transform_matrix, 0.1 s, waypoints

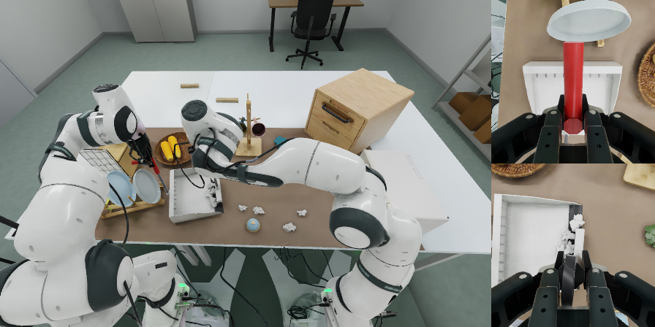R 441 196 317, 37 12 -92, 27 -96 -2, 21. L 402 427 307, 1 0 -100, 97 23 1, 20. Camera -129 9 965, 63 3 -78, 3 -100 -2
right matrix: 0.890 0.271 0.367 0.441 0.244 -0.962 0.119 0.196 0.385 -0.016 -0.923 0.317; gripper: 0.021
left matrix: -0.234 0.972 0.006 0.402 0.972 0.234 -0.002 0.427 -0.004 0.005 -1.000 0.307; gripper: 0.020

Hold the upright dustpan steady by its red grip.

right matrix: 0.895 0.260 0.363 0.429 0.206 -0.962 0.181 0.260 0.396 -0.087 -0.914 0.339; gripper: 0.000
left matrix: -0.248 0.969 0.004 0.402 0.969 0.248 0.000 0.425 -0.001 0.003 -1.000 0.306; gripper: 0.000
